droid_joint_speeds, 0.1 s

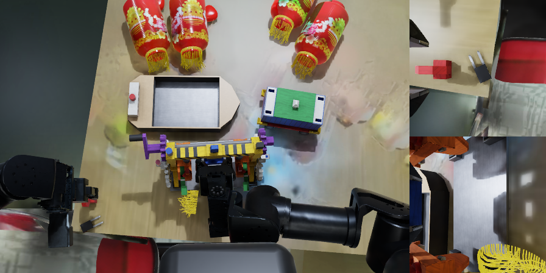R joints -30 -29 83 -110 102 -7 76, 353 -3 113, 67 4 -74, -6 100 0, 50. L joints -81 76 -124 -114 -53 -31 -44, 262 336 100, 1 0 -100, -3 100 0, 53. Camera 155 20 1162, 24 0 -97, 0 -100 0

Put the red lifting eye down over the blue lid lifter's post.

[0.00, 0.00, 0.00, 0.00, 0.00, 0.00, 0.00, 0.93, 0.05, -0.04, -0.02, 0.06, -0.05, 0.04, 0.07, 0.49]
